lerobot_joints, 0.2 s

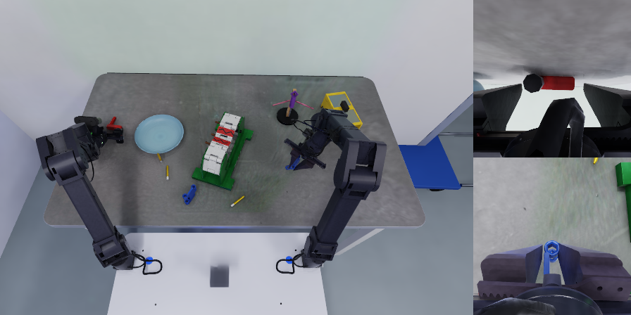R joints -6 109 79 -70 -21 19, 310 -264 83, -15 43 -89, 46 83 32, 18. L joints 26 129 68 29 31 15, 524 464 23, 87 -13 -48, 13 99 -3, 82. Camera -166 -34 928, 52 -2 -85, -1 -100 2
{"right_j1.pos": -5.7, "right_j2.pos": 108.6, "right_j3.pos": 78.6, "right_j4.pos": -69.8, "right_j5.pos": -20.7, "right_j6.pos": 19.1, "right_grip.pos": 20, "left_j1.pos": 25.8, "left_j2.pos": 128.7, "left_j3.pos": 68.5, "left_j4.pos": 29.1, "left_j5.pos": 31.0, "left_j6.pos": 15.1, "left_grip.pos": 94}

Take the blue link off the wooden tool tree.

{"right_j1.pos": -1.7, "right_j2.pos": 107.7, "right_j3.pos": 76.3, "right_j4.pos": -70.1, "right_j5.pos": -21.6, "right_j6.pos": 30.9, "right_grip.pos": 5, "left_j1.pos": 25.8, "left_j2.pos": 128.7, "left_j3.pos": 68.5, "left_j4.pos": 29.1, "left_j5.pos": 31.0, "left_j6.pos": 15.1, "left_grip.pos": 95}
